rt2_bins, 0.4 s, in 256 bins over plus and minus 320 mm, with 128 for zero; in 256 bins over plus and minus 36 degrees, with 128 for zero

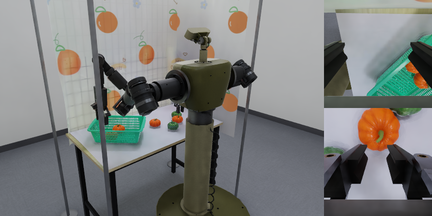R 392 -225 106, 6 0 -100, -2 -100 0, 27. L 337 430 211, 0 3 -100, 100 -1 0, 78. Camera -824 960 746, 72 -60 -34, -64 -77 0

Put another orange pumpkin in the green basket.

0 132 126 121 127 128 84 161 128 128 128 128 128 128 0
